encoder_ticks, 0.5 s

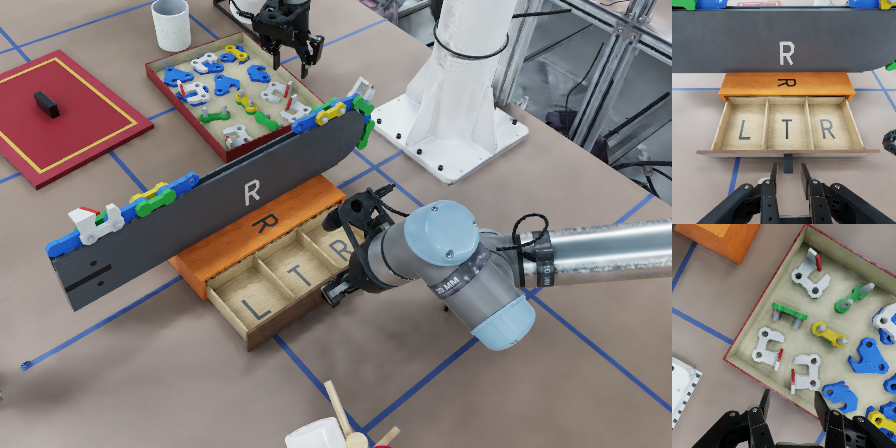R joints 10 -94 127 -79 96 57, 193 -293 67, 0 0 -100, 44 -90 0, 63. L joints -45 -114 -82 -145 -131 13, 497 211 85, 1 -50 -87, -100 0 -1, 34. Camera 936 621 904, -47 -46 -75, -75 66 7
2160,980,3488,1154,3146,2696,63,1542,750,1116,393,554,2201,34

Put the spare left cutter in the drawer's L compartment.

2162,984,3469,1164,3146,2694,12,1542,750,1116,393,554,2201,34
